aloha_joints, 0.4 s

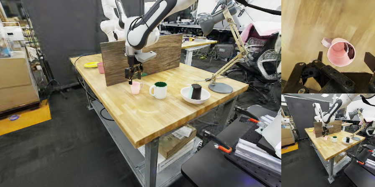R joints -3 45 17 -92 -17 136 0, 678 138 82, 0 0 -100, -34 94 0, 86. Camera 15 567 439, 71 -50 -49, -59 -81 -2
[-0.051, 0.793, 0.294, -1.609, -0.288, 2.370, -0.007, 0.97]

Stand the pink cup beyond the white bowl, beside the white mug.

[-0.042, 0.847, 0.282, -1.577, -0.299, 2.392, -0.005, 0.92]
